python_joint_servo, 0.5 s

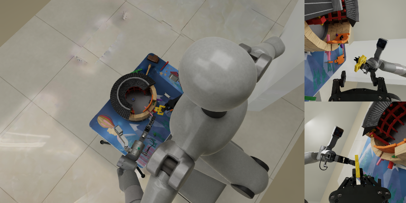R joints -10 47 -59 -89 74 -12 35, 193 -27 165, 37 91 -21, 45 -37 -81, 7. L joints 11 45 43 -84 -81 30 -44, 199 58 170, 19 -96 -20, -2 -21 98, 59. Camera 14 285 1431, 19 -23 -95, -78 -63 0
right.servo_j([-0.181, 0.828, -1.031, -1.545, 1.292, -0.214, 0.614])
right.gripper.move(0.007)
left.servo_j([0.191, 0.781, 0.754, -1.462, -1.418, 0.524, -0.771])
left.gripper.move(0.059)

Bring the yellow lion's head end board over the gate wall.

right.servo_j([-0.166, 0.870, -1.074, -1.682, 0.654, -0.285, 0.218])
right.gripper.move(0.000)
left.servo_j([0.111, 0.799, 0.806, -1.476, -1.333, 0.612, -0.716])
left.gripper.move(0.060)
